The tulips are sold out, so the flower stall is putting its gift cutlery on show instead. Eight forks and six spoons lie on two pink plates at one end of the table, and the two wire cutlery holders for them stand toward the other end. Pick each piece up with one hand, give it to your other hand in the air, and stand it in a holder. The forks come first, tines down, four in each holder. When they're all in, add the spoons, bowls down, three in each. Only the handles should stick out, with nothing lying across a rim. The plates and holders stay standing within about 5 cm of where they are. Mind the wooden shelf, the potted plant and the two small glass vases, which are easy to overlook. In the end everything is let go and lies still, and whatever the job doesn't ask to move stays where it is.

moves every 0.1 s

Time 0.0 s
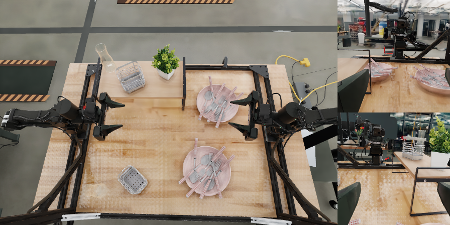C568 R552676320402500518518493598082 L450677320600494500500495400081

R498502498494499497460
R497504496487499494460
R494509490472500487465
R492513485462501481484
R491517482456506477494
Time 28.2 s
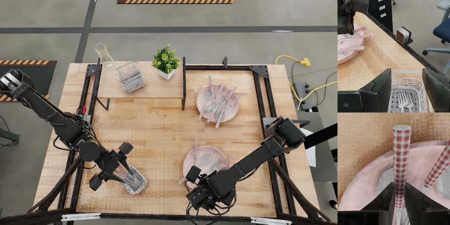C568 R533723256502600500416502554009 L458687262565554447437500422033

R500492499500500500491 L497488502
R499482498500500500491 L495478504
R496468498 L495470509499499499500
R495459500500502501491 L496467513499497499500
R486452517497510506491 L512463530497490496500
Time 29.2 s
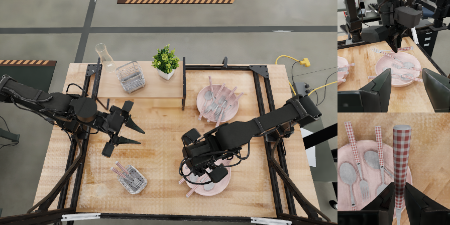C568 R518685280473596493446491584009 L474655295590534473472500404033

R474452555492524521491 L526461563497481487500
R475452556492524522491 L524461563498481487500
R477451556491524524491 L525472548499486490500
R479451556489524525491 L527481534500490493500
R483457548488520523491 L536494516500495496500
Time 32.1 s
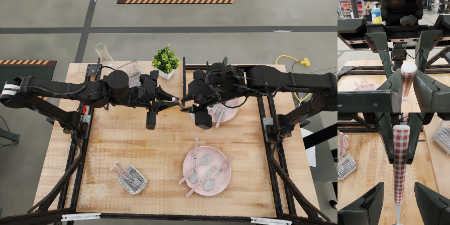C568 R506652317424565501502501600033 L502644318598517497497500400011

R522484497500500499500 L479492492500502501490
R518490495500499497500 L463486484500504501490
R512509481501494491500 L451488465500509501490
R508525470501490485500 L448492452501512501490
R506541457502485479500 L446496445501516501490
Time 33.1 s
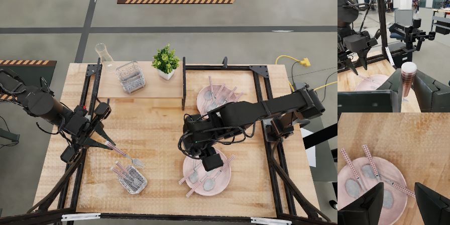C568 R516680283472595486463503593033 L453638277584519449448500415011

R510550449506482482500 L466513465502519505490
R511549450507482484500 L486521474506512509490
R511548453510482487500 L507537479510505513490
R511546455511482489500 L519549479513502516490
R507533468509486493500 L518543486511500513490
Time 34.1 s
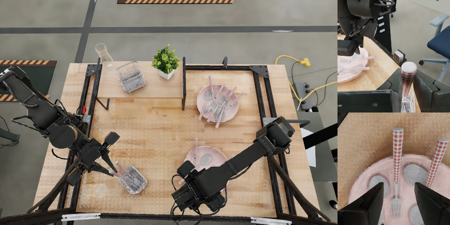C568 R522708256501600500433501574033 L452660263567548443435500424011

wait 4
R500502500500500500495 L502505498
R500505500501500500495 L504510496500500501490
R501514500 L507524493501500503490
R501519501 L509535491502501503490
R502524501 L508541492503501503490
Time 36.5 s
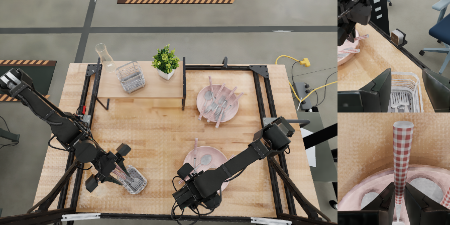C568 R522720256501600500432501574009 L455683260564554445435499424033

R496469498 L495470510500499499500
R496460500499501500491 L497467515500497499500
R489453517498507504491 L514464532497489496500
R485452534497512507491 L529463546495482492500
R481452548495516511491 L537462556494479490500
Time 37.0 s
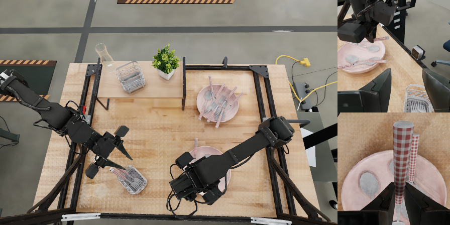C568 R518699264495600497441499581009 L462666275576546455449500414033

R481452553494518513491 L536462559495478489500
R481453555494519516491 L534462563496478489500
R482454555495519517491 L531461564496479488500
R484454556496519519491 L527462566497479487500
R485453556495519520491 L525463565498480487500
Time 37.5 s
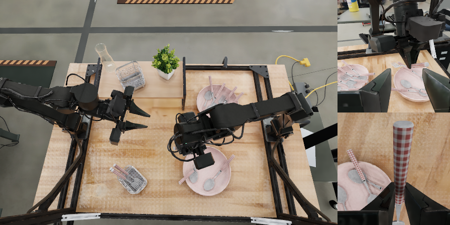C568 R509676291465594495472494596009 L479647306595526485484500401033

R487453557494519522491 L526472551499485490500
R488453557494519523491 L528481537499490493500
R491459549493516522491 L536494516500496496500
R493465540493513520491 L544502505
R496480523495507512491 L538506499
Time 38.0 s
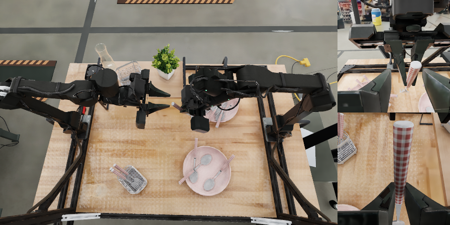C568 R504656316434575501501500600009 L497643318598517496496500400033

R498491511498503505491 L528505500
R500498503 L514501500
L504499500
hold
hold
hold
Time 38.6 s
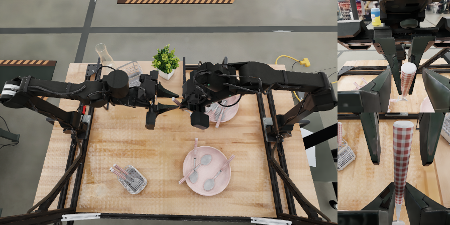C568 R504655317432573501502501600009 L502644318598517496496500400033

L500500501500500500467
L501499501500500500467
L501500501500500500479
L501499501500500500490
L501500500500500500490
L500500500500500500490
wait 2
R500500500500500500525
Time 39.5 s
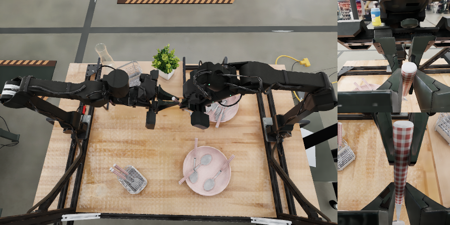C568 R504654317432573501503501600011 L502643318598517496496500400011

R501499500500500500525
R511489500500500500520 L498499500
R520479499 L496498500
R523483503498503499500 L479493492500501501490
R522493508496506497500 L464488485500503501490
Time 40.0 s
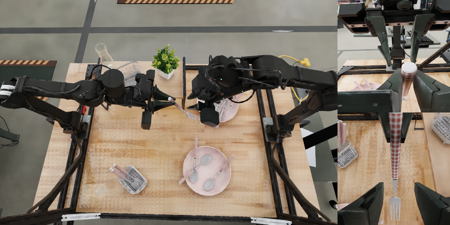C568 R511648318432574501504502600033 L497641316598518495495500400011

R527519521489517489500 L452488466500508501490
R533537532483527483500 L449493453501512502490
R539551538479536480500 L446497445501516502490
R542554539479540480500 L445498447501517502490
R544555539481543480500 L444500448500520501490
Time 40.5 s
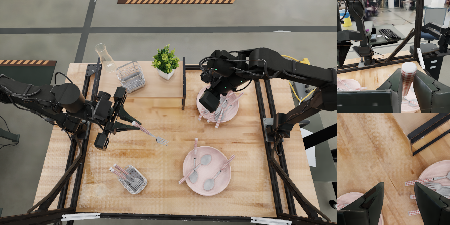C568 R529669334459591506559521578033 L470637293594520472471501404011

R545554538483545481500 L442500449499523500490
R547553537486547482500 L444503453499524501490
R548553536488548483500 L447504456499525501490
R549551535490551485500 L468514466503518505490
R549549533491553487500 L488522474506511509490
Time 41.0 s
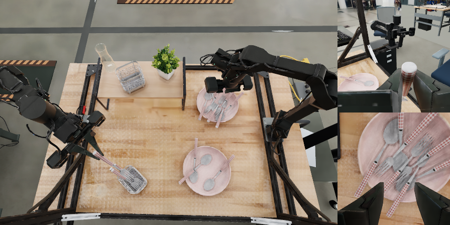C568 R553694351492600504600508502033 L447640272577523440438500421011

R544544529493555491500 L508537479510504514490
R540540525494555495500 L519549480512502517490
R527527516497540498500 L518543486510500513490
R518517510498527500500 L512532491507500509490
R507508504499511500500 L504513496503500504490
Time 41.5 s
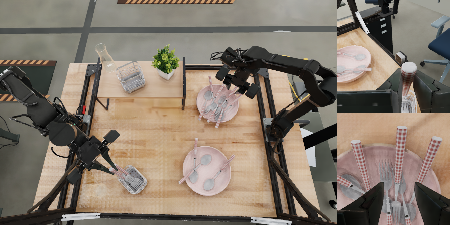C568 R568709361500600500578500437033 L453659265568548444437500423011

R503503502499504500500 L501505499
hold
hold
hold
hold
R500503499500500500495 L503506499
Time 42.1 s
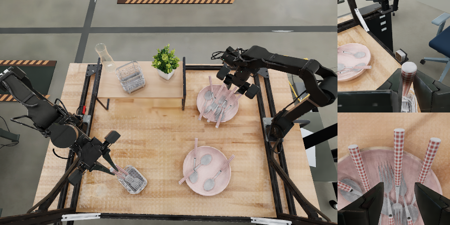C568 R568709361500600499576500436033 L453659264567549445437500423011

R500505499500500500495 L505511497
R500512499 L508525495501500502490
R500517499 L510534493502500503490
R500521499 L510540494503500503490
R500522500 L508539495502500502490
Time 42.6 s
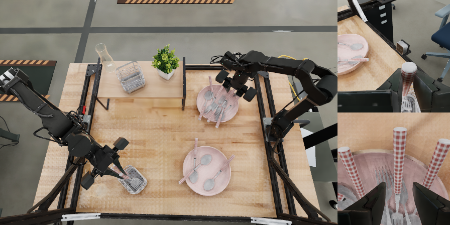C568 R568716360500600499577500436029 L457674262566553447437500422011

R500518500 L504532497
R501515499 L502525498501500501490
R500510500 L501518500
R500508500 L500515500
R500504500 L499509500
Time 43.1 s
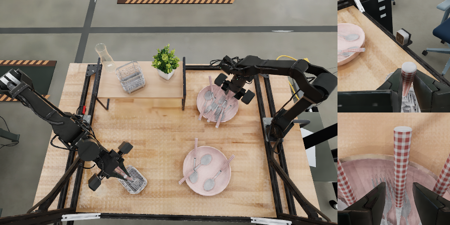C568 R568722360500600499577500436029 L458685262565554447437500422011

L500503500
hold
hold
R500499500500500500471 L500500500500500501524
R500499500500500500471 L500500500500500501524
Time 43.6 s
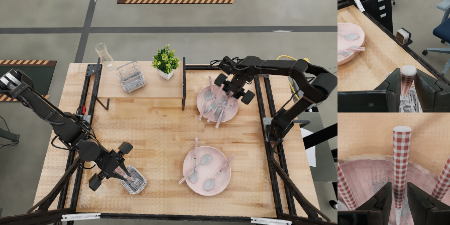C568 R569722360500600499577499436013 L458685262565554447437500422022

R500500500500500500484 L500499499500500500519
R500501500500500500491
R500492501500500500491 L498492502
R501482502500500500491 L495484504
R500469503501498501491 L494474507
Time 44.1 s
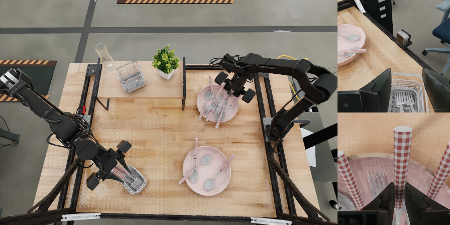C568 R568718361500600499577500436009 L457681263565555447437500422033

R499462502 L493470509
R481458493502483506491 L505467522498493497500
R465458485503470510491 L518467534496487494500
R452459475506458514491 L529467546495483492500
R447460469508454516491 L532465551495481490500
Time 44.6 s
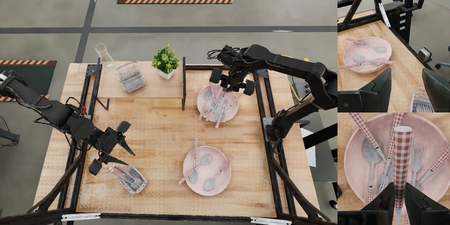C568 R554698355485599502596515475009 L465665278578546458453499412033

R445460465511452517491 L531466554496481489500
R447458465513453518491 L529465554496481489500
R448457464516455518491 L526465556497481489500
R449456464517457519491 L524465557497482488500
R451455462520458520491 L522468555498483488500
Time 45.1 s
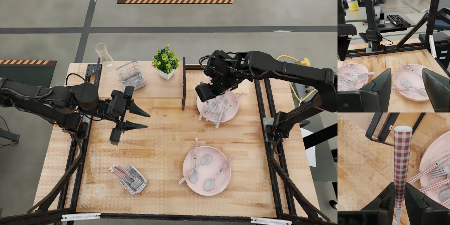C568 R528677337453588502574538555009 L479648306595527484484499401033

R453455461521460520491 L521470553499485489500
R455455461527461519491 L524481535500490492500
R456456462532461519491 L527491521500494496500
R464464468531467516491 L534501506
R472471475528475513491 L540504502
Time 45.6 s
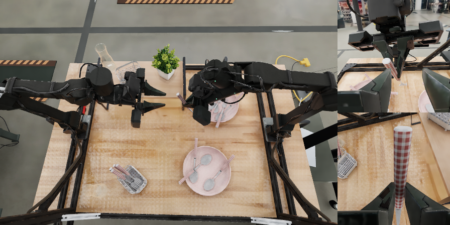C568 R507657319428569500512512599009 L494642319598518497497500400033

R484484486517486507491 L533506499
R493493493508494503491 L524504500
R498498499 L511501500
L504501500
hold
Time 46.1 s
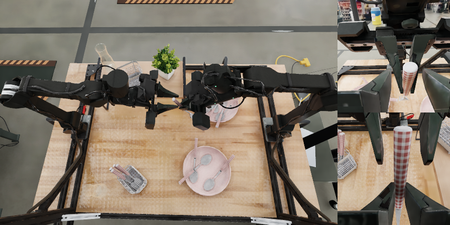C568 R503654317425566501502501600009 L502644318598518496496500400033

hold
hold
L501500499500500500467
L501499499500500500467
L501500499500500500479
L501499500500500500490
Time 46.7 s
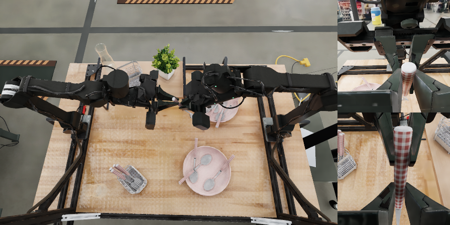C568 R503654317425566501503501600009 L502644318598518496496500400011

L501500500500500500490
L500500500500500500490
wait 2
R501499500500499500525
R501499500500500500525
R509491500500500500520 L498499501
R518484500 L496497501
R522483500501499500500 L482489506500499501490
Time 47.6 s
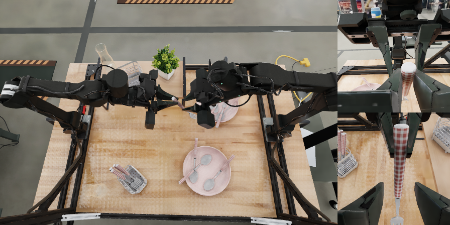C568 R508650317425566501503501600033 L501643319598518497497500400011

R521486500502499499500 L469482511499498502490
R522506505506495493500 L459473525499494504490
R524523509510492488500 L455469537499490507490
R528543514515487482500 L451467542498487507490
R532552515517483478500 L450468541498486507490
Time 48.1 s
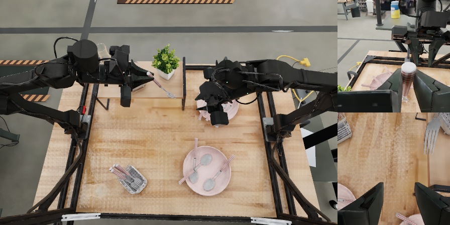C568 R520660321438579503488487598033 L480628335596527512512498401011

R534557516516479476500 L448470539498484506490
R535556516514478476500 L446471538498483505490
R536556515511478477500 L444473536499481504490
R538554515509477477500 L443475535500479504490
R540553514507475477500 L455484527500482504490
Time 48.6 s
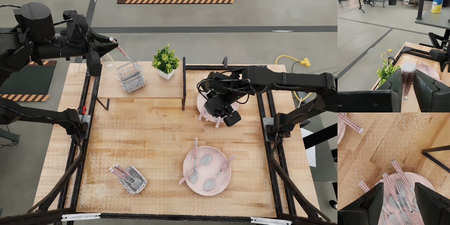C568 R538687328473596503444483581033 L454614354585535540543498410011

R540552515505473477500 L466493521499485505490
R538548513503470481500 L487510515497492507490
R535544511501468484500 L502522512495496508490
R524529508500476490500 L509526508495499508490
R515517505499485494500 L508523505496500506490
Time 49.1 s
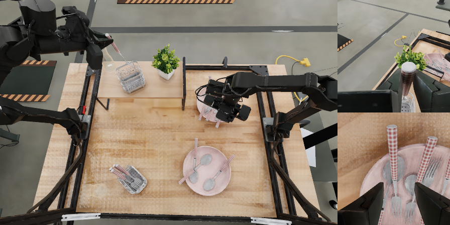C568 R554707334500600500412500547033 L450620361575547547553500415011

R506506502499494498500 L504513502498500503490
R502502500 L501504501
hold
hold
hold
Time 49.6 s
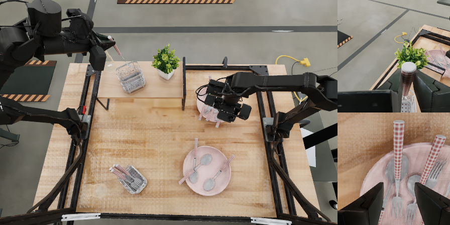C568 R555708334501600499410501543033 L451623361574548546553500415011

hold
R500503499500500500495 L503506501
R499505499500500500495 L505512502499500502490
R498511499500499500500 L509527504498500503490
R498517499 L511537506498500503490
R499522498 L510543506498501503490
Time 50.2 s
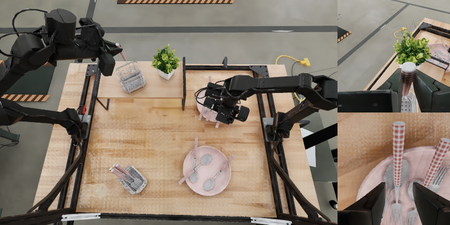C568 R555713333501600499410501543029 L454632363573551545553500415011

R500524499 L507542504498501503490
R500520500 L504534502
R500516500 L503527501
R500510500 L501518500
R501508500 L500516500
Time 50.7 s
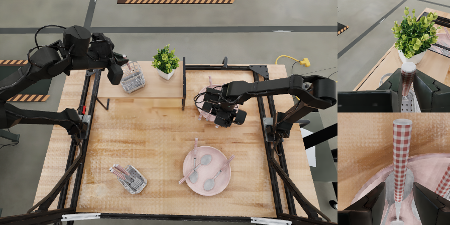C568 R555721333501600499409501542029 L456648364572554544552499415011

R501504500 L500509500
L500503500
hold
hold
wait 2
R500500500500499500471 L500500500500500501524
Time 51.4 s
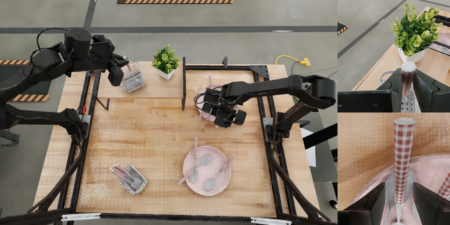C568 R555723333501600499409501542023 L456650364572554544552500415012

R499499500500500500471 L500500500500499501524
R499500500500500500484 L500501500500500500519
R499500500500500500491
R499491499500500500491 L497490498
R499482498500500500491 L495479496
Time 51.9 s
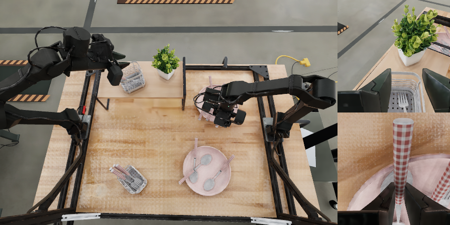C568 R554720333501600499409501542009 L455647363572554544552500415033

R495466497500501501491 L494474493
R492455496501503503491 L495473490500502499500
R472447492500513512491 L513481476502510495500
R457446488499522519491 L530491465503517491500
R446444486496528524491 L545500451504523487500
